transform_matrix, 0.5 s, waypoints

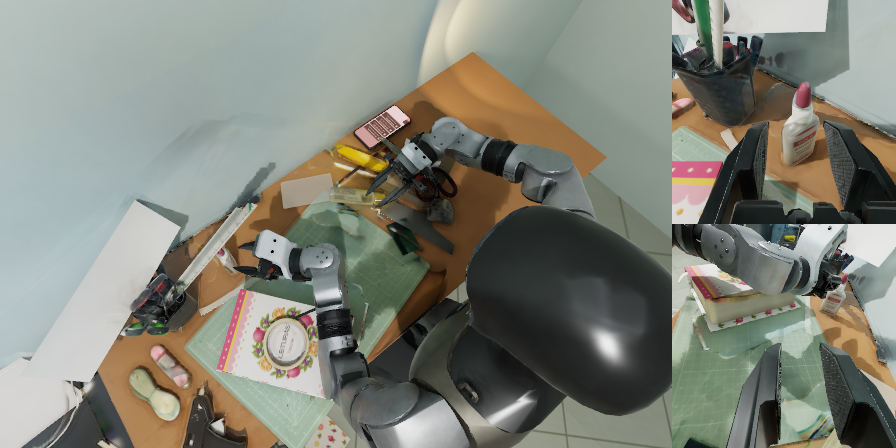R 286 -81 168, 1 96 -27, 98 4 19, 23. L 373 177 108, 71 66 -26, 68 -73 -2, 36. Camera 91 166 770, 31 -24 -92, -62 -78 0
right matrix: -0.191 0.982 0.008 0.286 0.264 0.044 0.963 -0.081 0.945 0.186 -0.268 0.168; gripper: 0.023
left matrix: 0.201 0.679 0.706 0.373 0.162 -0.734 0.659 0.177 0.966 -0.019 -0.258 0.108; gripper: 0.036

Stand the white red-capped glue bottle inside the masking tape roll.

right matrix: -0.187 0.982 0.009 0.286 0.263 0.041 0.964 -0.082 0.947 0.182 -0.266 0.168
left matrix: 0.195 0.676 0.711 0.414 0.163 -0.737 0.656 0.202 0.967 -0.012 -0.254 0.093
